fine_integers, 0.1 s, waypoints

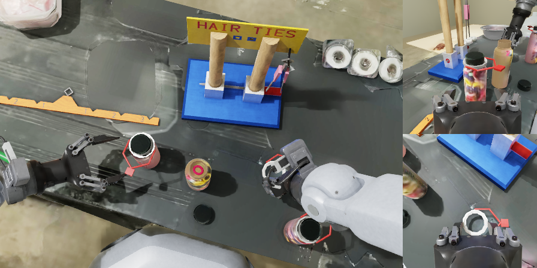R 359 -143 45, 21 22 -95, 74 -67 1, 51. L 302 188 102, 52 -74 -42, -82 -57 0, 80. Camera 165 -23 1134, 21 6 -98, 26 -97 0
35886,-14260,4459,-27338,-12154,-4332,5105,30188,18773,10223,20338,-10693,13000,7982

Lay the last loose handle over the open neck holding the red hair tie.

35234,-12465,7552,-27709,-11222,-4483,960,30153,18736,10175,20382,-10630,13002,8058
